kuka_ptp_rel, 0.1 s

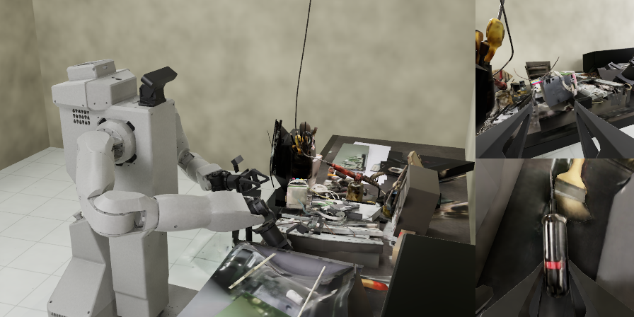R joints -83 -54 94 100 -106 -43 -41, 696 -211 26, 59 4 -81, 34 -92 20, 33. L joints -13 46 -23 -139 21 5 -36, 456 156 127, 96 -18 22, -16 -98 -11, 63. Torso joints -555. Base. Camera 1118 -1645 920, -37 87 -34, 92 39 0

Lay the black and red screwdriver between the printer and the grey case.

R: PTP_REL {A1 0.06, A2 -0.02, A3 -0.02, A4 -0.01, A5 0.19, A6 0.23, A7 0.08}
R: GRIP(0.0)
L: GRIP(64.4)
